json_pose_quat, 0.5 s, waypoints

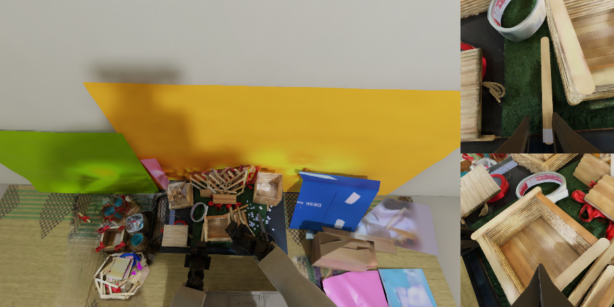R 403 71 84, 49 68 -55, 81 -59 -1, 0. L 355 193 14, 80 3 -59, -8 -98 -16, 20. Base. Camera 163 59 1083, 54 0 -84, 1 -100 0
{"right": {"position": [0.403, 0.071, 0.084], "rotation": [0.217, -0.786, -0.399, -0.419], "gripper": 0.000}, "left": {"position": [0.355, 0.193, 0.014], "rotation": [0.053, -0.890, 0.070, -0.448], "gripper": 0.020}, "base": [0.000, 0.000, 0.000]}

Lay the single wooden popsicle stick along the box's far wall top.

{"left": {"position": [0.359, 0.192, 0.015], "rotation": [0.053, -0.888, 0.069, -0.452], "gripper": 0.021}}
